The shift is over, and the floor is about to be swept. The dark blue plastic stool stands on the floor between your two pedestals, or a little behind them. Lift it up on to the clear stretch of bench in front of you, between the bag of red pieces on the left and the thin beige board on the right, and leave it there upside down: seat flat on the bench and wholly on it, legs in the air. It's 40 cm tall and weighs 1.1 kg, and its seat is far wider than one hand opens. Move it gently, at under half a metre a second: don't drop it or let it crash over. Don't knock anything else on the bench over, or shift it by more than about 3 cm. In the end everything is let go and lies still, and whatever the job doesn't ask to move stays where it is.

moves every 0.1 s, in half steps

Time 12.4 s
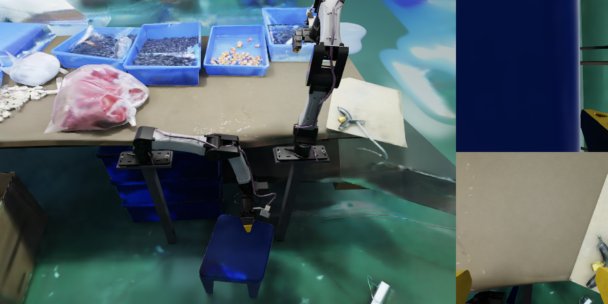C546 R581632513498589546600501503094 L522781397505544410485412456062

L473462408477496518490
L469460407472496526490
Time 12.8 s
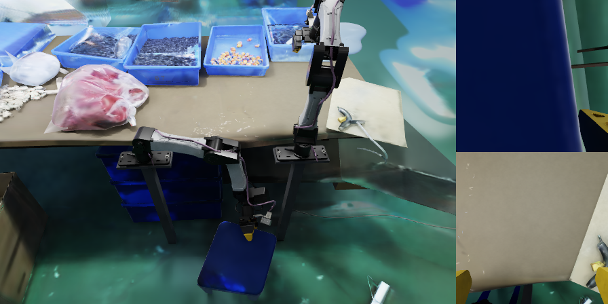C546 R581632513498589546600501503094 L522778386508542409477412458059

L415354435468524530460
L419330438474528524460
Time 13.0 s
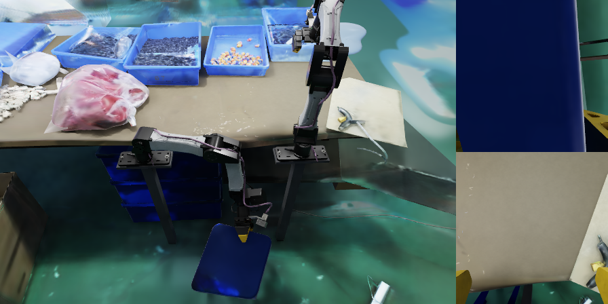C546 R581632513498589546600501503094 L515773383502542409477412459052

L425304438479532510460
L432286441482532501460
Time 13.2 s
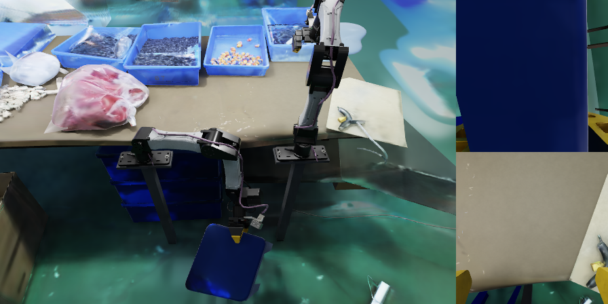C546 R581632513498589546600501503094 L509767380498551414466419453048

L424270442478536500460
L418252440469534510460
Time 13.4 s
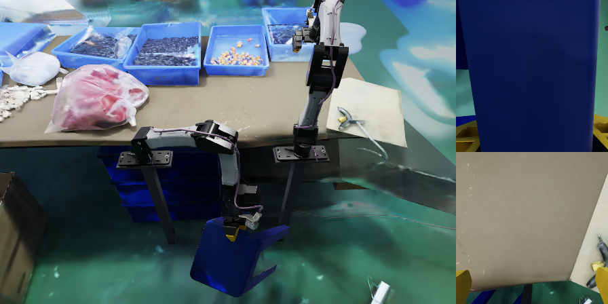C546 R581632513498589546600501503094 L507761381499564423448434446046

L397234430458536525460
L376234422456538531460
